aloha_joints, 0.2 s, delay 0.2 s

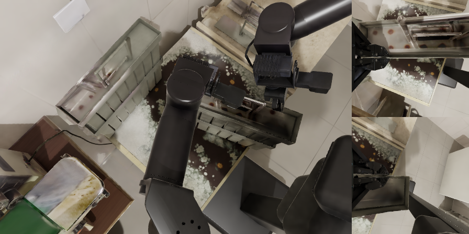R joints 40 -137 -37 -117 -25 -60 77, 211 -213 329, -41 -15 -90, -32 95 0, 4. L joints -113 14 -107 -84 17 -9 -81, 451 -36 325, 1 0 -100, -27 96 0, 3. Camera 341 192 1065, 16 -21 -96, -79 -62 0
[-1.975, 0.253, -1.860, -1.460, 0.294, -0.157, -1.407, 0.03, 0.705, -2.388, -0.641, -2.042, -0.430, -1.048, 1.351, 0.04]

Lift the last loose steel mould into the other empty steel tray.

[-1.961, 0.251, -1.868, -1.467, 0.280, -0.152, -1.396, 0.00, 0.731, -2.381, -0.649, -2.042, -0.397, -1.035, 1.339, 0.00]
